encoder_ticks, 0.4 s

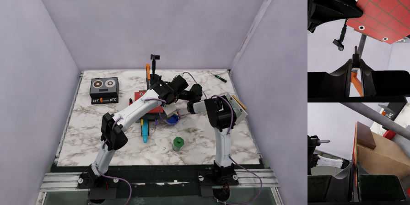R joints 14 128 67 74 -69 76, 407 -27 160, 12 99 8, 44 2 -90, 5. L joints -52 122 129 -74 -33 102, 395 2 257, 64 8 -76, -44 85 -28, 15. Camera -158 45 954, 56 -2 -83, -2 -100 2
2206,3507,2815,2888,1265,2914,5,1457,3439,3517,1210,1672,3207,15

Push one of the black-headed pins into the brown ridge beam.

2204,3509,2822,2882,1259,2913,0,1469,3462,3492,1219,1696,3214,0
